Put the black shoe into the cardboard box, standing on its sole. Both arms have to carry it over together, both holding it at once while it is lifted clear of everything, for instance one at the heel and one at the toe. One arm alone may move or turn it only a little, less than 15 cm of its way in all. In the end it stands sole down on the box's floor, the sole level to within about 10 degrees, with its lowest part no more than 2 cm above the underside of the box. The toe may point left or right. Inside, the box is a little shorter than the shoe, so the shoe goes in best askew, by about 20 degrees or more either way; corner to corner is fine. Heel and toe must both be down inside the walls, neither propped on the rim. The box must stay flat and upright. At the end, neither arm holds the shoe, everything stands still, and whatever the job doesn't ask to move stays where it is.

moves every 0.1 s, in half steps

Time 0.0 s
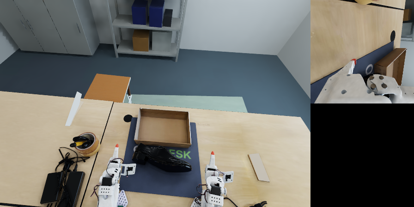C551 R566681303521568570498572431115 L460683311500571570486570430115

R497482497498504506460 L501490498498494493460
R492464494494510513460 L504482495496490486460
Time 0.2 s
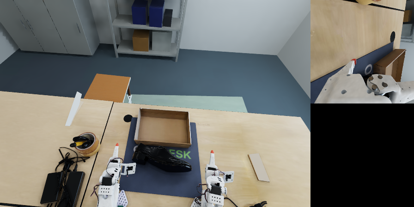C551 R566680303521570569495571430096 L460682311500571570491570429096

R483452496492512522464 L507470495496484479460
R474448500488510527484 L508468494493480476460
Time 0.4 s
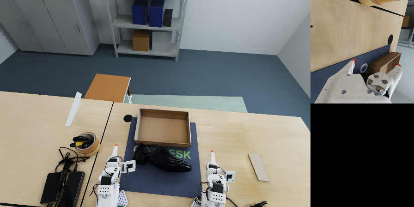C551 R564675303518574565486567428073 L461679310500572569503569428068

R465452505486506527495 L509466495493482476460
R460458508486506527500 L509466495493480476472
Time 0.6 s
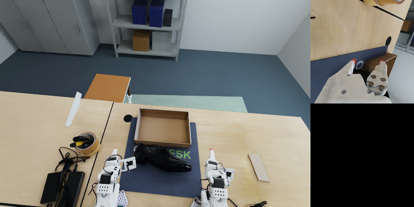C551 R561670303511579561477562424070 L461675310502574568515567427042

R457468506483506527500 L509466495492480475488
R452476505481506526500 L508468496491480477500
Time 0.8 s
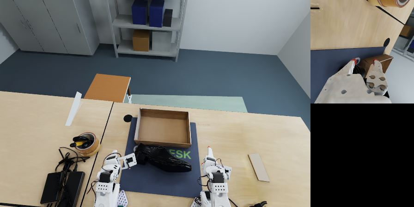C551 R557668304507582557472556422070 L462672310503575566524564427035

R440484500477500525500 L508470496492480478500
R430488494474496522500 L508472499492480478500
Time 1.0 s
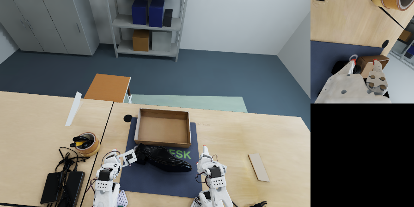C551 R549666304497588547466544417070 L463669310504577564538558428035

R457492496485496511500 L506484499496490489500
R464496491488494508500 L504488498496494492500
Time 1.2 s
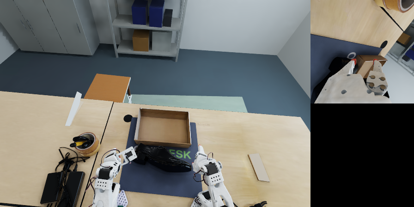C551 R545666304493590543466538414070 L463667310505577563544555429035

R456498482485494509500 L505488497495492491500
R456498482485492509500 L506486499495492491500
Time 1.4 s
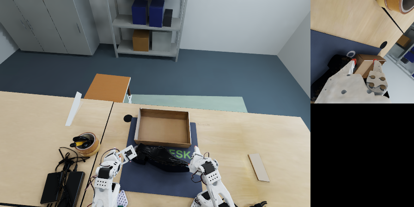C551 R540666302489592537467532411070 L463666310505578562548553430035

R465498486491494505500 L504490498496494492500
R475500487490496502500 L504492498498496493500
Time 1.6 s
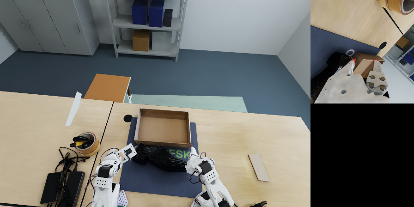C551 R538666301487593535468529410070 L464665310506578562551551431035

R480500486490498502500 L504494498497496495500
R482498488493498502500 L504496498
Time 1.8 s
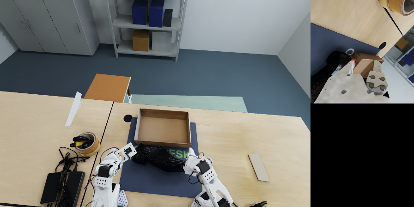C551 R535666300486594531469526408070 L464664310506579561554549432035

R485498490496498502500 L504496498497498497500
R488498490496498502500 L503496497
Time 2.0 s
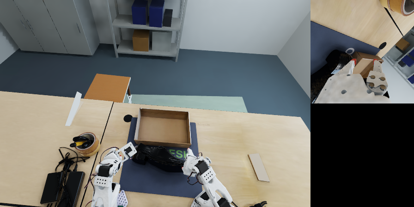C551 R534666299486594530470524408070 L464664310506579561555548432035

R488498490496498502500 L501496498498498499500
R486500489494498501500 L503496500498498499500
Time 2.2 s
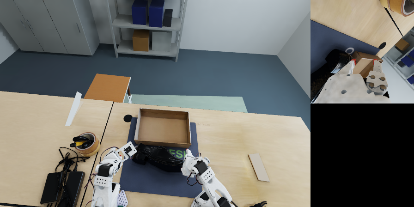C551 R533666298485595528471523407070 L464663310506579561556548432035

R489500491 L503498497
R495498496
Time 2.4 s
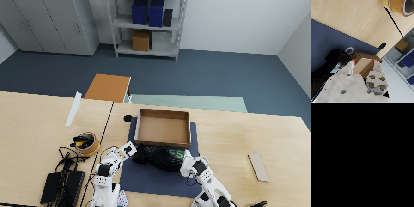C551 R532666297485595527471522407070 L464663310506579561557547432035

R500496497
hold
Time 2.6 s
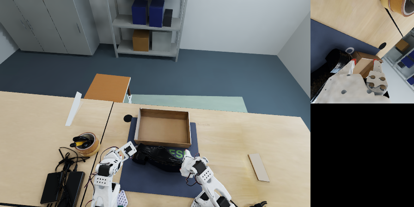C551 R532666297485595527471522407070 L464663310507579560556547432035

hold
hold
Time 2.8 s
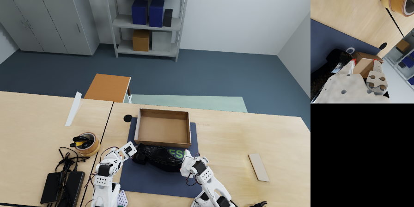C551 R532666297485595527471522407070 L464664310507580560556547432035

hold
hold
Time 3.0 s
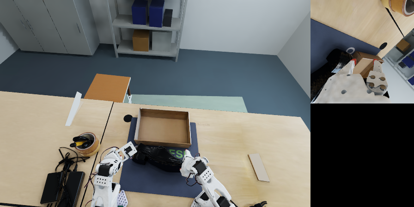C551 R532666297485595527471522407070 L464664310507580560556547432035

hold
hold
R500512500494498495500 L503500500498494493500
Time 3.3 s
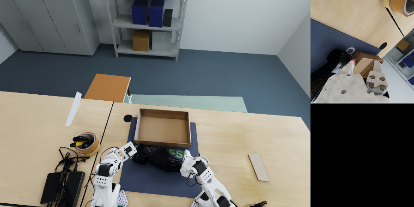C551 R532666297485595526471521407070 L464663310507580560557546432035

R500524500486496489500 L506500499496488486500
R501534498478496482500 L510500498496484483500
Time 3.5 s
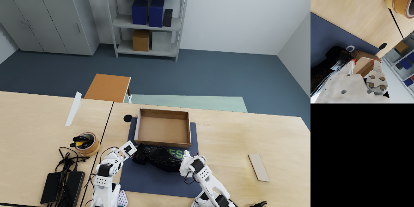C551 R532668297489597521472517406070 L465663309509579560563542435035

R501538498477496481500 L511502499494484482500
R501528498483496486500 L507502501493490489500
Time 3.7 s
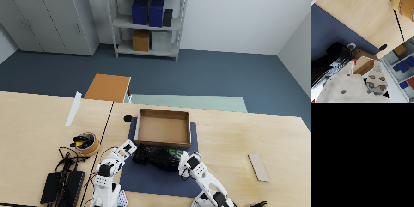C551 R532672297495599514473512404070 L466663309510580559569537438035

R501522498486498489500 L506500499494492492500
R503522500486498489500 L504502498495490491500
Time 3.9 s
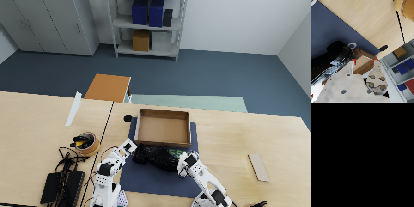C551 R532674297499600509474508404070 L467663309511581558572534440035

R502520501488498490500 L504502498496492492500
R502518501489498491500 L506502499495494493500
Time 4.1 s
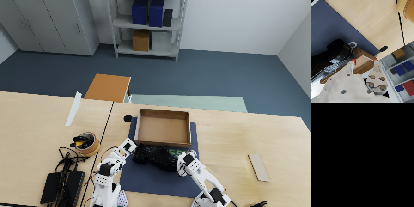C551 R532676297502600504475505403070 L467663309512581558575531442035

R502514501491498492500 L503502500497494495500
R502512504494498495500 L503502500495492493500
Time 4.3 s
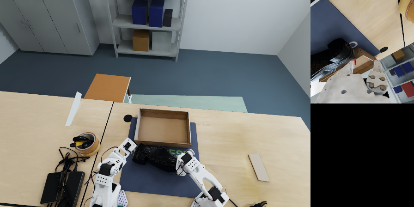C551 R532677297505600501475502403070 L468663309512581558576529442035

R504510508494500495500 L506502499495490491500
R502510510494500495500 L506502499495492491500
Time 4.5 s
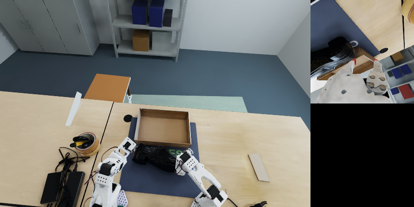C551 R532679297507600498477500403070 L468663309513581557580525446035

R502506507 L503502500498496496500
R502502504
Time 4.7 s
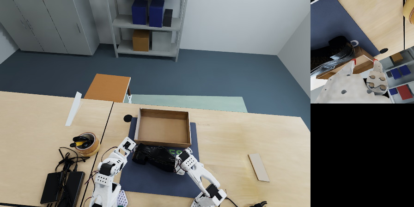C551 R532679297508600497477499403070 L468663309514581557581524447035

R502500504
R503500503
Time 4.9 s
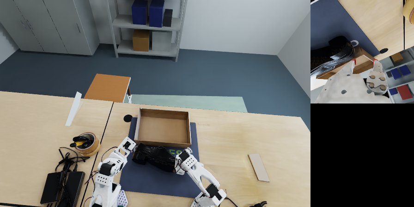C551 R532679298508600497477499403070 L468663309514581557581524447035

R503500503
hold
R503500503
hold
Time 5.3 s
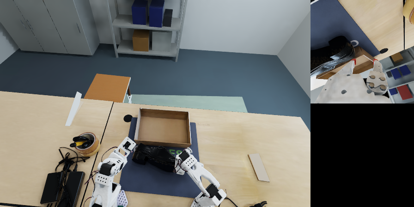C551 R532679298508600497477499403070 L468663309514581557581524446035

hold
hold
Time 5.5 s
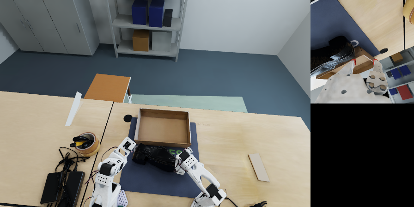C551 R532679298508600497476499403070 L468663309514581557581524446035

hold
R500500503502500501460 L504500498495494493500
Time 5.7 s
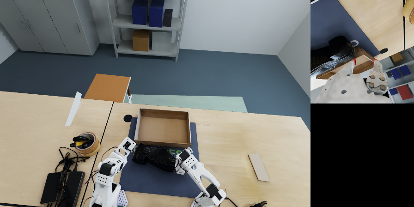C551 R532679298508600497476499403065 L469663309514581556582523447035

R500500503502500501460 L510500498493486486500
R502500501500500500460 L511500496493484484500
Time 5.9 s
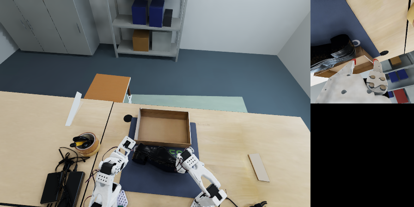C551 R533678299506600500474502403040 L470663309515582555586517452035

R500502497497498497460 L509500495493482484500
R500504497497498497461 L509500495491482485500
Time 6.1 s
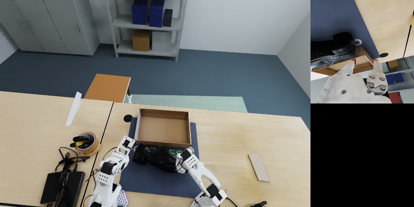C551 R533678299506600500474502403040 L471664308517583554590510457035

R500504497497498497461 L509498495491484485500
R498498499502496501461 L507498498495488491500
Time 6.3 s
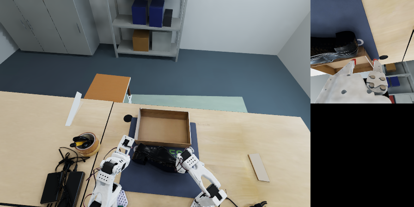C551 R533678299506600500474502403040 L472663308518583552592504462035

R497494500508494506490 L504498498497494495500
R495488503518490512490 L504500495497494495500
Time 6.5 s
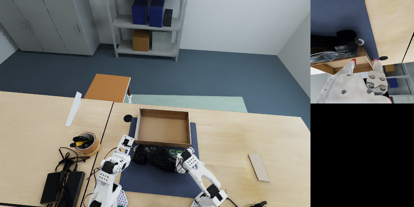C551 R533678299505600502476503403040 L472663308518584552593502464035

R496482505524486517490 L505500497496490492500
R495480509529482518490 L505500497496490492500
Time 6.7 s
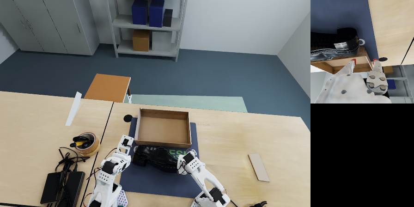C551 R533678299501600508482508402040 L473664307519584551595498468035

R494482513532480518490 L504498498497492495500
R493484515534478518490 L504498498497492495500
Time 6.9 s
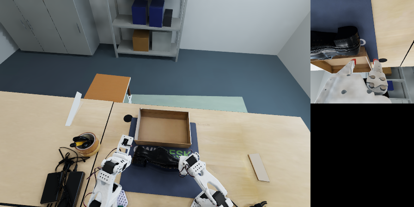C551 R533677300495599516488515402040 L473663307520584551596495471035

R494484513536478516490 L505498497495492493500
R494486513534478515490 L505500497495492493500
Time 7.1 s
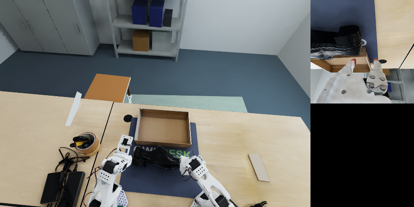C551 R533677301490597523493522403040 L474663307520584550596493473035

R493486512535478514490 L503500497495492493500
R493486512535476511490 L503498497496490492500
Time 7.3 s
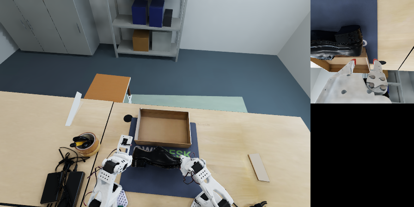C551 R533677302485594531500532405039 L474664307520584550597490476035

R494486511536476509490 L505498497496490492500
R494488511536476506490 L507500495495492493500
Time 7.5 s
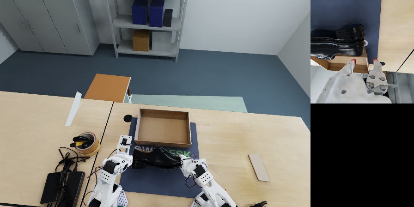C551 R533676304479588542508544411039 L475664306521585549597486481035

R494490508535476505490 L505500497495490493500
R495492509536478504490 L505498497494490492500
